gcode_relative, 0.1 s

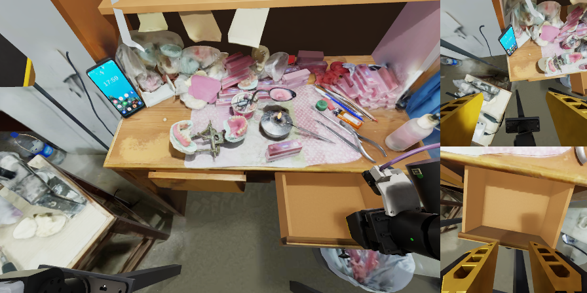R 195 -239 197, 28 9 -96, 26 -97 -2, 42. L 279 347 454, 46 -2 -89, -4 -100 0, 93. Camera 108 12 612, 48 11 -87, 12 -99 -6

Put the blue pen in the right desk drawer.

T1 G91 G1 X26.9 Y3.2 Z6.8 A0.5 B-1.0 C1.4 S41.6
